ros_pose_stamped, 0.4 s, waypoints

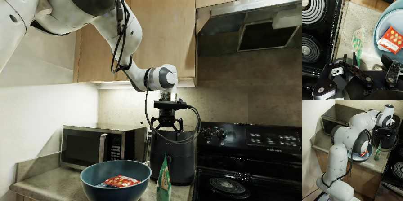R 634 -112 260, 0 0 -100, -30 95 0, 87. Camera -25 -293 387, 93 37 8, 37 -93 4
pose: {position: {x: 0.6342, y: -0.1119, z: 0.2603}, orientation: {x: 0.154, y: -0.988, z: -0.002, w: 0.001}}
gripper: {position: 0.0873}

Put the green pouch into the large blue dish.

pose: {position: {x: 0.6319, y: -0.1138, z: 0.2175}, orientation: {x: 0.132, y: -0.991, z: 0.000, w: -0.002}}
gripper: {position: 0.0636}
